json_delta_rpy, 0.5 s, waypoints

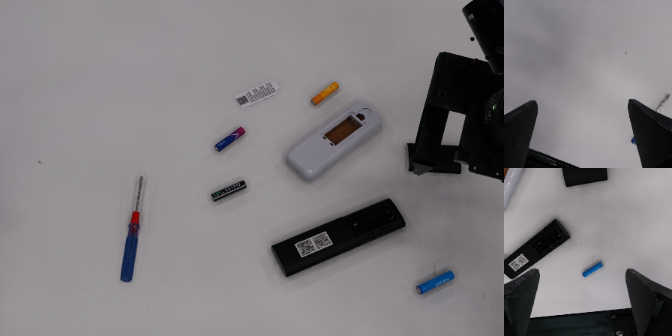R 223 -212 134, 45 0 -89, -25 -96 -12, 91. L 248 328 175, 58 24 -78, 49 -87 9, 91. Camera -124 7 696, 53 -1 -85, -2 -100 0

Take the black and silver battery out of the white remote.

{"right": {"position": {"x": 4.0, "y": -12.7, "z": 14.6}, "rotation": {"roll": 2.1, "pitch": 0.2, "yaw": 0.4}, "grip": 1.00}, "left": {"position": {"x": -0.9, "y": 0.8, "z": -0.5}, "rotation": {"roll": 0.2, "pitch": -0.2, "yaw": -0.1}, "grip": 1.00}}
